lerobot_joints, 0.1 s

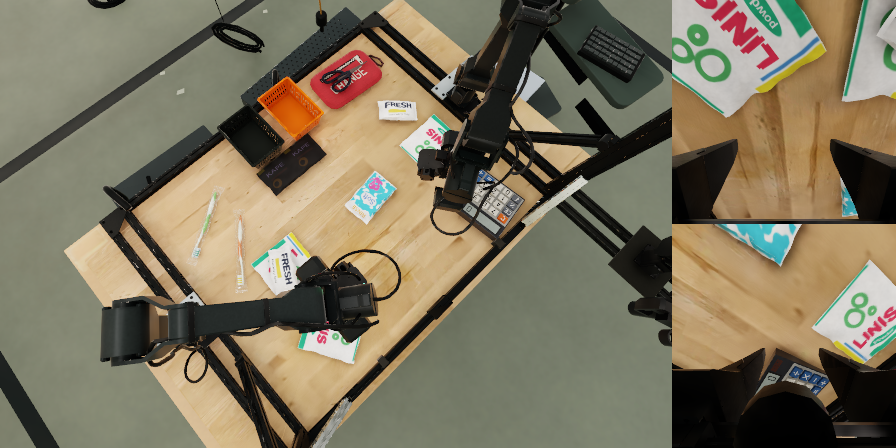R joints 30 97 67 -61 -1 83, -148 -207 88, 0 -2 -100, 59 -81 1, 63. L joints -34 96 61 -41 -9 -30, -173 166 83, -1 -29 -96, 100 -7 1, 77. Camera -198 199 888, 18 -17 -97, -67 -74 0
{"right_j1.pos": 29.6, "right_j2.pos": 97.0, "right_j3.pos": 67.2, "right_j4.pos": -60.6, "right_j5.pos": -0.8, "right_j6.pos": 83.3, "right_grip.pos": 78, "left_j1.pos": -34.4, "left_j2.pos": 96.4, "left_j3.pos": 61.0, "left_j4.pos": -40.6, "left_j5.pos": -8.9, "left_j6.pos": -29.6, "left_grip.pos": 97}

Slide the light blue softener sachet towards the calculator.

{"right_j1.pos": 16.8, "right_j2.pos": 101.3, "right_j3.pos": 72.1, "right_j4.pos": -61.4, "right_j5.pos": -0.8, "right_j6.pos": 78.5, "right_grip.pos": 80, "left_j1.pos": -43.1, "left_j2.pos": 91.3, "left_j3.pos": 55.6, "left_j4.pos": -44.9, "left_j5.pos": -8.3, "left_j6.pos": -37.7, "left_grip.pos": 98}
